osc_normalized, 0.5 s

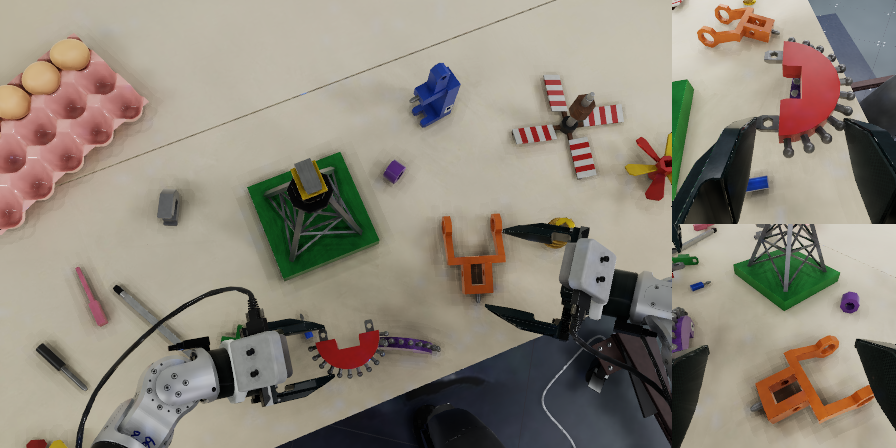R 234 -173 90, 57 76 -31, 81 -58 4, 82. L 219 45 68, -9 -91 -40, -99 13 -7, 49. Camera 141 53 829, 26 -9 -96, -33 -94 0

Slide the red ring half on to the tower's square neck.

[0.000, 0.000, 0.000, 0.000, 0.000, 0.000, -1.00, 0.162, -0.230, 0.112, -0.153, 0.041, 0.515, 0.87]
